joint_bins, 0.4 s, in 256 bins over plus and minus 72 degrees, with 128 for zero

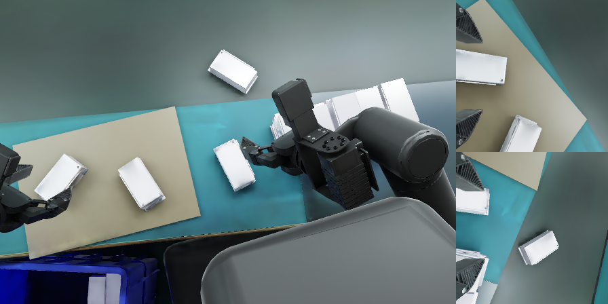R joints 5 -17 14 -139 -100 81 -82, 311 -63 145, 50 27 -82, 35 -93 -9, 86. L joints 45 55 31 -135 22 57 -38, 306 374 102, 37 -28 -89, -66 -75 -4, 87. Camera 148 47 867, 18 -4 -98, -21 -98 0

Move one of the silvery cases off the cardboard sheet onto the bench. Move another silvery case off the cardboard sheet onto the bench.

121 124 157 134 135 102 116 202 122 136 119 135 129 127 127 204
